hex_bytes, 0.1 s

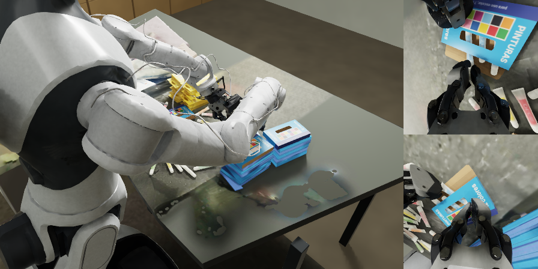R 175 816 927, -9 92 37, 92 23 -33, 0. L 113 826 985, 54 79 -28, -76 33 -56, 0. Camera 844, 0 67 74, 100 0 0

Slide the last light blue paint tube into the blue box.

800800800800800800FFF8277FE816800800800FFF
